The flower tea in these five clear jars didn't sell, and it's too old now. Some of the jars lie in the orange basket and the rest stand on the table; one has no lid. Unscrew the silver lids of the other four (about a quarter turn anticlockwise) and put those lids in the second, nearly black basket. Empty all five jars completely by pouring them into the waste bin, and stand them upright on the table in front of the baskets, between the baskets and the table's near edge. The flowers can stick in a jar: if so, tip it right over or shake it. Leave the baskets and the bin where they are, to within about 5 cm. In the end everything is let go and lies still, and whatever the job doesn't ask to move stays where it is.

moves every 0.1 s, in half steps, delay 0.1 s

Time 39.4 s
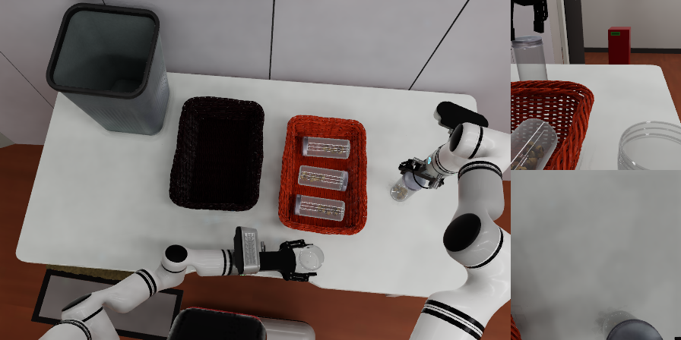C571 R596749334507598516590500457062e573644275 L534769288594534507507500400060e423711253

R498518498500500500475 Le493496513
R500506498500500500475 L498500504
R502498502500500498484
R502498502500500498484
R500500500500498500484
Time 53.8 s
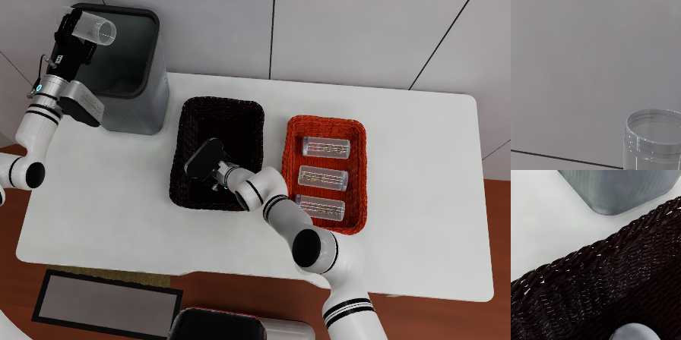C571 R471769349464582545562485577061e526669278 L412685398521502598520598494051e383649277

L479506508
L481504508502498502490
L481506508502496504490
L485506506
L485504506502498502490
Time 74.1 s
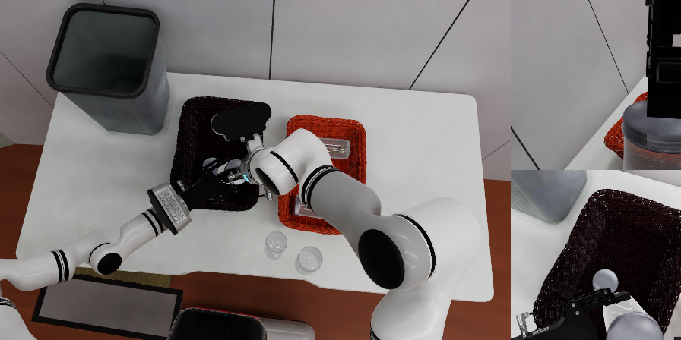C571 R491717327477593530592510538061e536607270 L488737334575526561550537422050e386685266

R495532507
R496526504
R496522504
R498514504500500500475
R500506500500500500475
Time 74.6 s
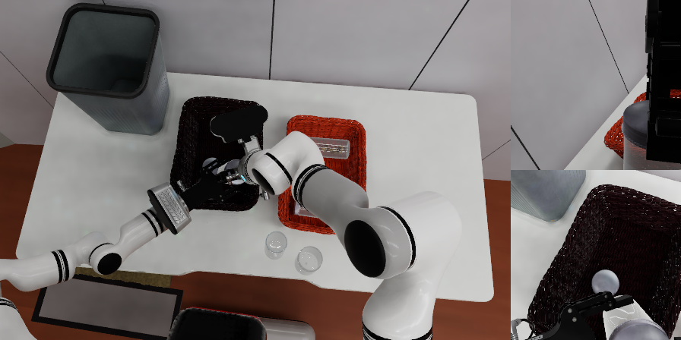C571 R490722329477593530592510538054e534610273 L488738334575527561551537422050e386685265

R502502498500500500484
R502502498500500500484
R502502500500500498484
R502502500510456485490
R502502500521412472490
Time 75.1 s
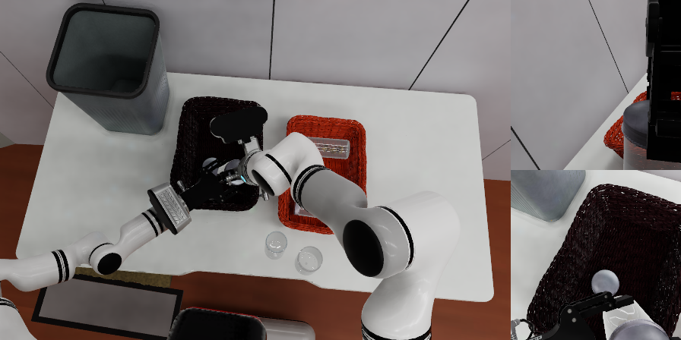C571 R490723329477593530589507545054e534611273 L488738334575527561551537422050e386685265

R504502500523404469490
R504502500523406469490
R504502500523404467490
R504502500523404467490
R504502500523406469490
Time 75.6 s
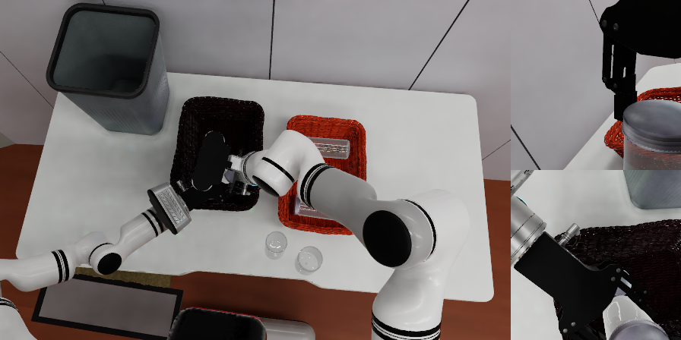C571 R489723329477593530505470595054e540614275 L488738334575527561551537422050e386685265

R504502500523406469490
R504498500516438480490
R506494499507470491490
R509476493504486496490
R513462489
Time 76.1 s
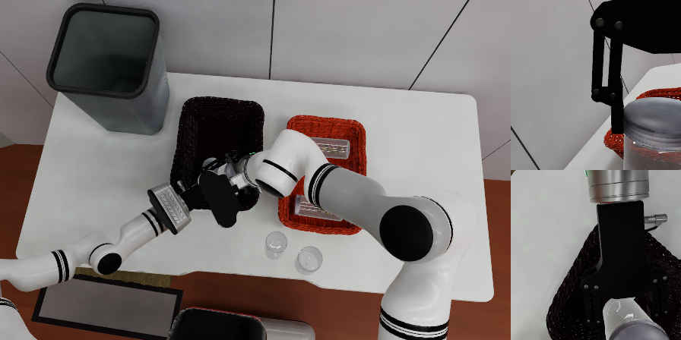C571 R490721328477592530453462580054e545615276 L488737334575527561550537422050e386685265

R509474493
R500490498
hold
hold
hold
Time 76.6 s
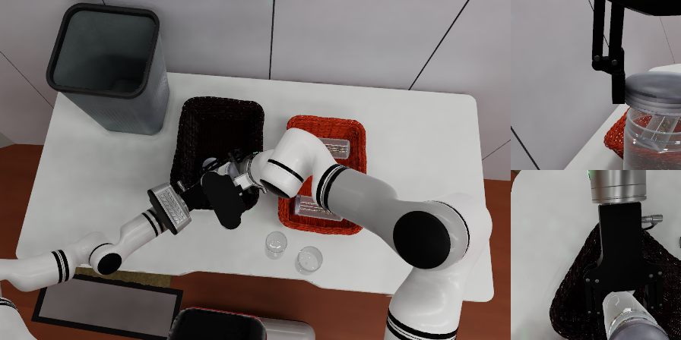C571 R491717327477593530453462580054e546613274 L488737334575527561551537422050e386684265

L478496517505498506490
L457492535509496509490
L446484544513494513490
L448478544515494512490
L450472540511492511490
L452464537511492513490
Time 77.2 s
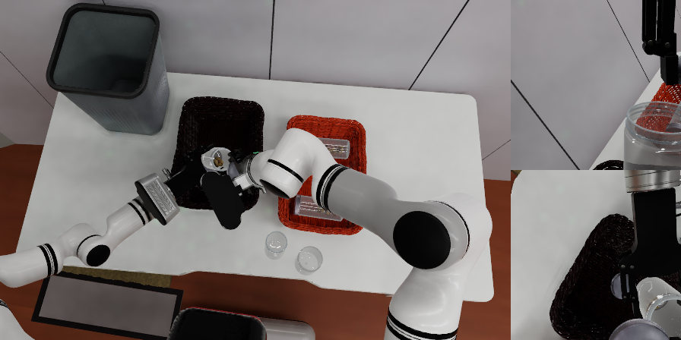C571 R491717327477593530453462580054e545613275 L476733344569527567550550429050e382679265

R493522513500506502490 L457458531511494511490
R489546525502510504490 L459456527511494511490
R489562529504510504490 L463450526511494511490
R489564529505510506490 L466446524509494509490
R487564530507510505490 L468442524509494509490
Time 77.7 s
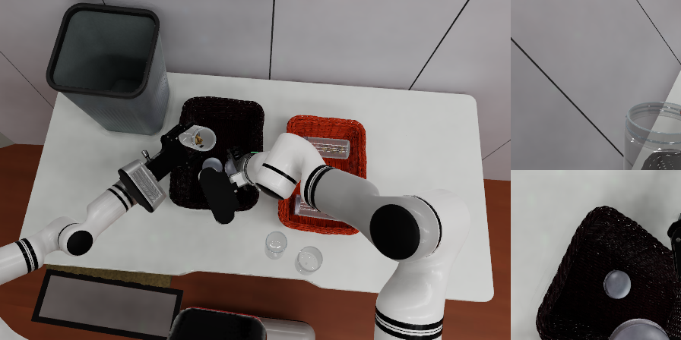C571 R489727333476591535462458583054e540619278 L466721352562526574548562438050e378671264

R489564529504510504490 L471436525511492509490
R485562528504508504490 L470438523511494511490
R487564530505512506490 L472438523511494511490
R487566526505510506490 L469438526513494511490
R487566526505510506490 L470438523511494511490
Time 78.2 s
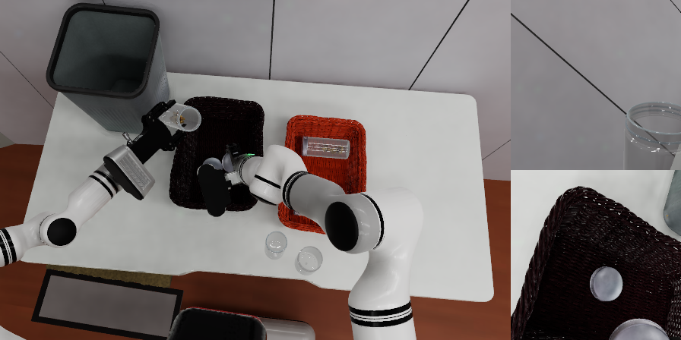C571 R486743342476587542475452584054e531631281 L459706358555524580546571447050e375658267

R489568527504510504490 L467440528511492513490
R489568525504510504490 L467440530513494511490
R492568523505510506490 L461448532513494511490
R496568523505510506490 L457454533513492513490
R505566524505514506490 L454460537513490513490
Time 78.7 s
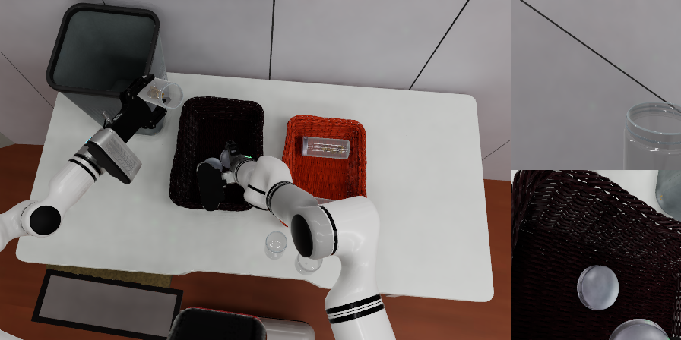C571 R484758351477584550486447583054e524647281 L449693365547520586542581458050e375648267

R511562523505516508490 L450466542513490513490
R505552513503508506490 L446476542513490513490
R500544504 L448480542513492513490
R504526500498502500514 L448484544511492513490
R506514495498502500509 L448494542509490513490
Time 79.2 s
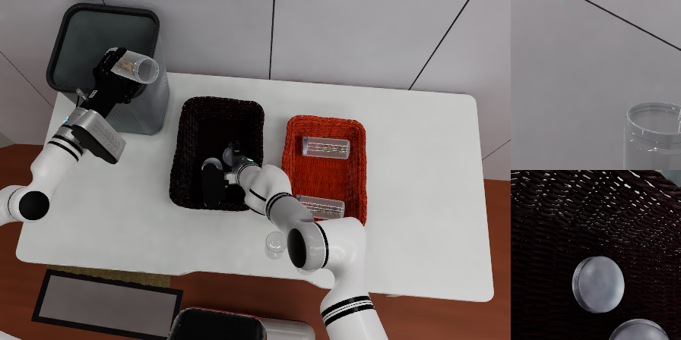C571 R485768355478582553494444583054e524662279 L437687375538515591536588470050e375646267

R500504498500500500507 L450494542511490511490
L452494543511492511490
L448498544511492511490
L448502542511492511490
L448506542509492511490
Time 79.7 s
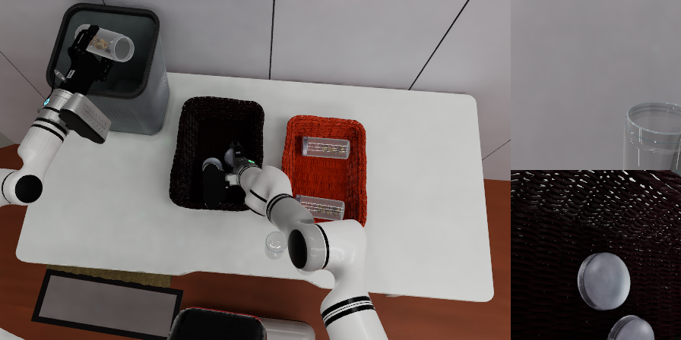C571 R486770355478582553494445583061e524663279 L421684388528508596528595484050e376650269

L450506540509492509490
L472504523507494505490
L480504520505496506490
L475502525505496506490
L473500525507496507490
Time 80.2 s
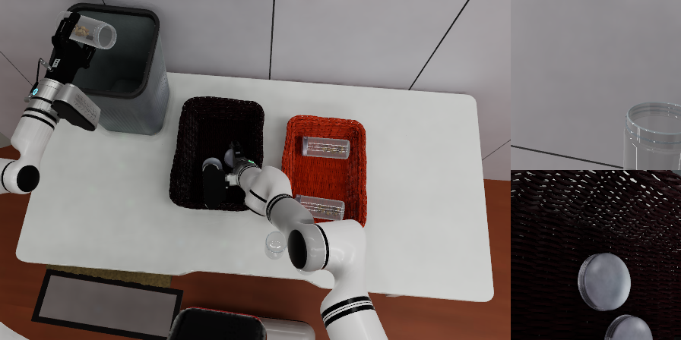C571 R486770355478582553494445583061e524663279 L411685396522503597522597492050e378656271

L486500518505498506490
L489500513504498504490
L491500511
L491504511502498504490
L491502511
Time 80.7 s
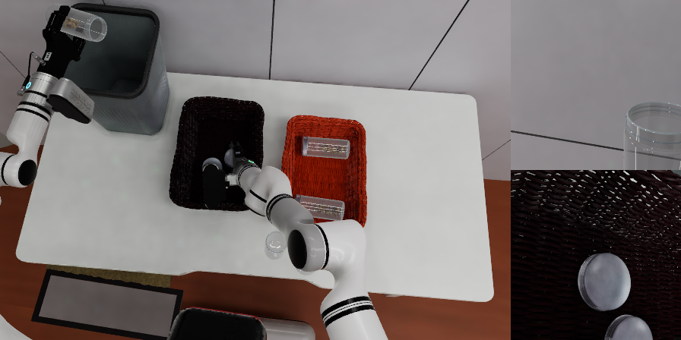C571 R486770355478582553494445583061e524663279 L407685399519501598519598496050e380658273

L495502509502498502490
L493500509
L493500509502498502490
L497498506509500541490
L504500502514500577490
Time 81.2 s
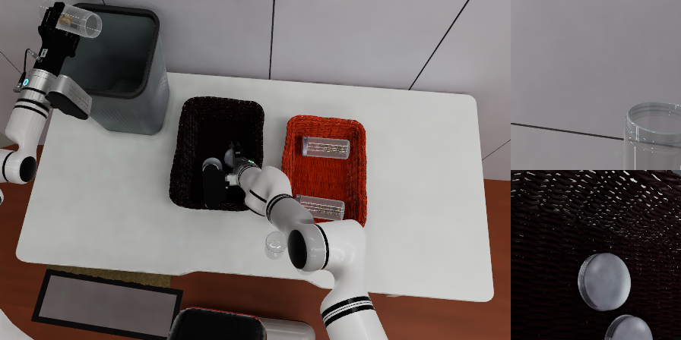C571 R486770355478582553494445583061e524663279 L405685401518500598505600499050e381659274

L504498500517500587490
L502498500517500585490
L502498502515500587490
Re508506501 L502496502515500585490
Re510506501 L500494502517500585490
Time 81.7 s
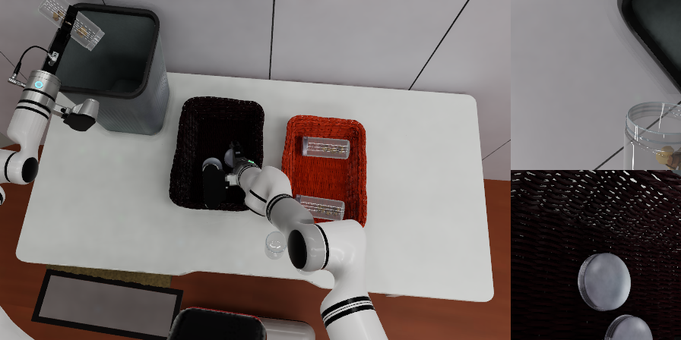C571 R485770355477582553495445583061e524663279 L405686401518500598429569513050e382658275

R506502501 L500494500517500585490
L500494500517500585490
L502494502517500585490
L500496502509498547490
L500494502503500508490
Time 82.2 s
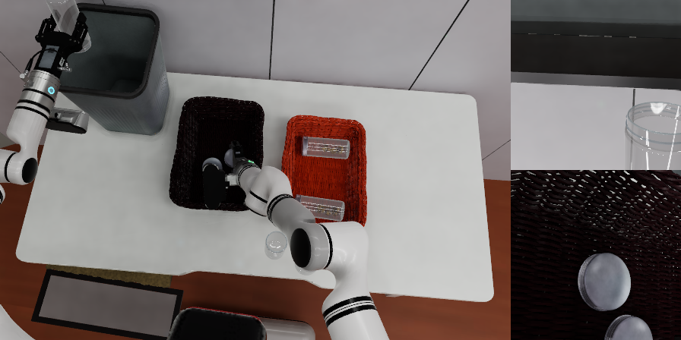C571 R486770355478582553494444583061e525664279 L405686401518499598402503518050e382657276

L502496500493502454490
L502498500485500413490
L502504500479500402490
L502508498479502400490
L500506498481502403490
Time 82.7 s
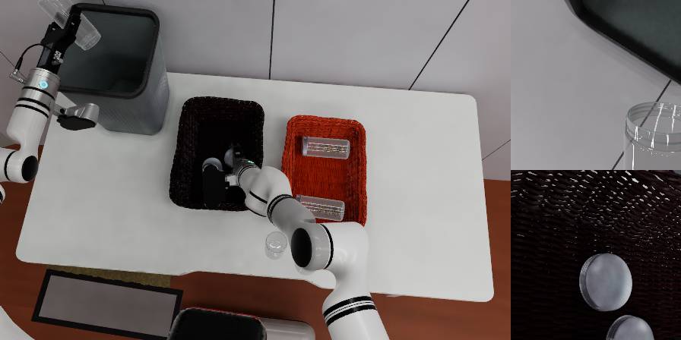C571 R486770355478582553494445583061e525664279 L405684402518499598431571514050e382658275

L502508498481502403490
L500508498488500447490
L500506498497500490490
L502506500
hold
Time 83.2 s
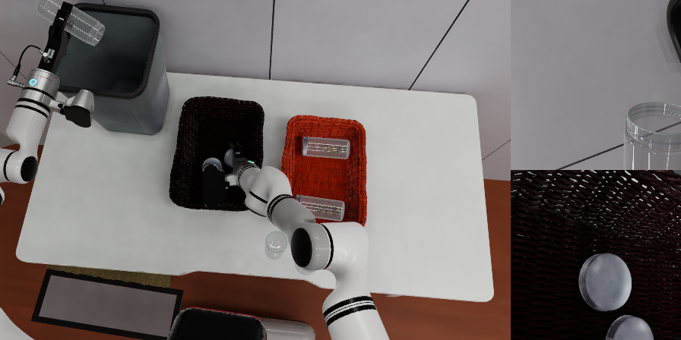C571 R486770355478582553494445583061e525663279 L405685401518499598467594507050e381659274

hold
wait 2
R502480496 L511504475495504494490
R503462492 L523508451489508487490
R501438506500500496500 L520508440486508483490
R499432512496506496500 L517508438486508483490
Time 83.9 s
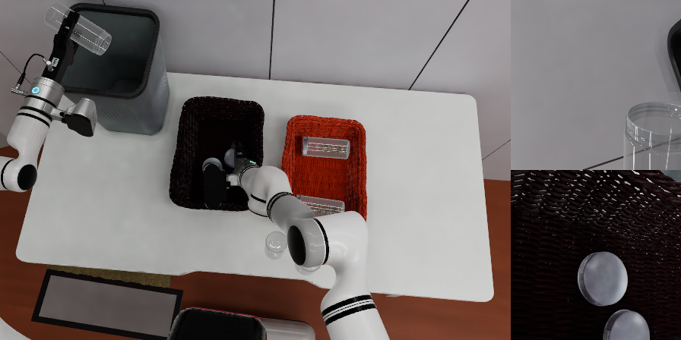C571 R486764353479583552494446584061e524655281 L410686393523503597475597503050e377656269

R514432515496512496500 L519510436486508483490
R523434512495512494500 L519510438486506485490
R533440510495510494500 L519510438486508483490
R545448509495510494500 L521510437486508483490
R559466504495508494500 L519514438486508485490
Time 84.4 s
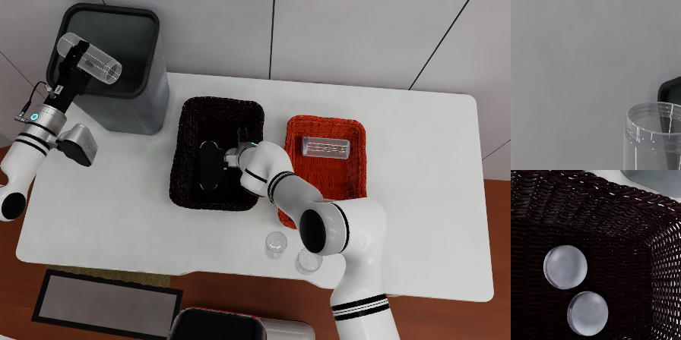C571 R494749356488586549501450587061e528643282 L417689377532511594491599491050e371650260

R561474503497508494500 L521514437486508483490
R569486503497508494500 L522516439486508485490
R569492503497506494500 L524518439486508483490
R570500500497506494500 L524520441486508483490
R570504500499506494500 L526524441486508483490
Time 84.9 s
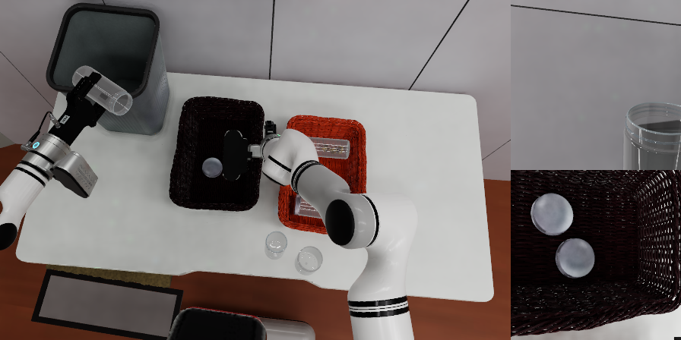C571 R511745356496588548504452588061e535637283 L425694361542517589507597478050e368646253

R568508501499504494500 L526528443486508485490
R566510501499504494500 L526534445484508486490
R566516499499506494500 L526536447484508484490
R564520499499504494500 L526536447486508483490
R562524499501504494500 L529538449486508483490
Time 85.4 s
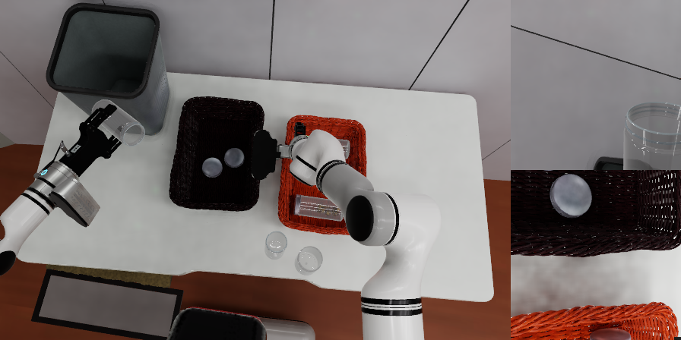C571 R528748357503588548504452588061e541637283 L432702347552521583520591465050e367646249

R564526499501506494500e504512502 L531538448484506484490
R558530496501504494500 L531538450484506484490
R556532494502506496500 L533540450484506482490
R555530490499504494500 L533542452484506484490
R559526490499504494500 L531540454482506484490
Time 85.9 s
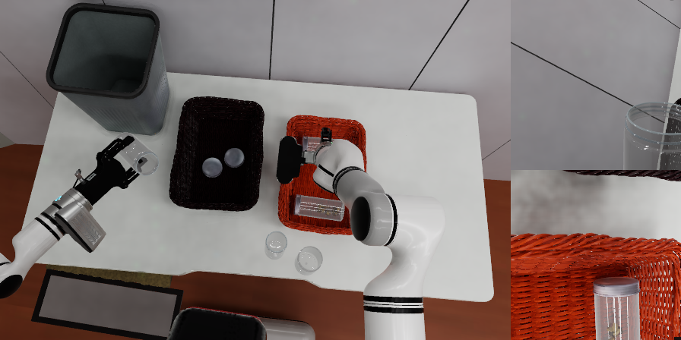C571 R545755356511587548507451587061e543640284 L441712334560524576531581450050e367651248

R548520493502504496500 L531540454484504484490
R533516492 L531540456484504486490e499536492
R510510495 L535544454482504484490
R502504496e490502501 L533544456482504486490
Re488500501 L535544456482502484490
